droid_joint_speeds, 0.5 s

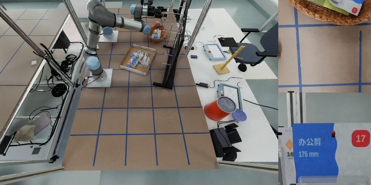R joints 120 -62 88 -208 -132 0, 681 -43 490, 97 -23 1, -23 -97 -1, 82. L joints -74 -84 -94 -92 90 16, 469 371 354, 0 0 -100, 0 -100 0, 87. Camera 433 -1113 997, -1 48 -87, 100 -1 -1

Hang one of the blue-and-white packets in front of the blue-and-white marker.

[-0.04, 0.06, -0.09, 0.03, 0.02, 0.00, 0.53, 0.00, 0.00, 0.00, 0.00, 0.00, 0.00, 0.00]
